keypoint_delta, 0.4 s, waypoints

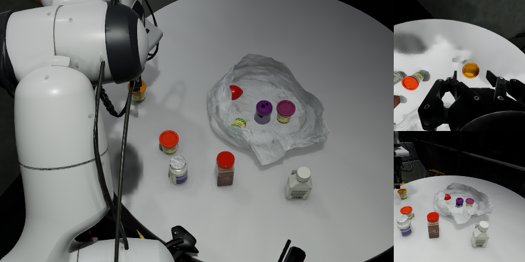R -177 1007 834, -2 100 -2, -26 1 96, 75. Camera 1101, 0 83 55, 100 0 0

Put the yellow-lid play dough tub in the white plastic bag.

R503545510504503513505498504
